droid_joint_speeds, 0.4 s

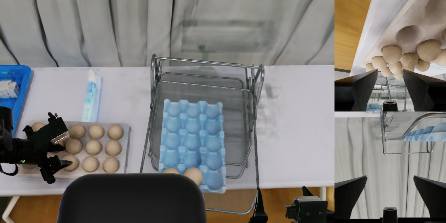R joints 2 4 1 0 1 2, 250 -247 243, 99 2 -12, -2 100 1, 86. L joints 10 119 70 -20 40 65, 428 220 80, 32 -58 -75, 87 49 -1, 47. Camera -7 -5 856, 59 -4 -80, -3 -100 3

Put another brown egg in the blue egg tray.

[0.00, 0.00, 0.00, 0.00, 0.00, 0.00, 0.00, 0.00, 0.21, -0.04, 0.25, 0.02, -0.01, 0.37]
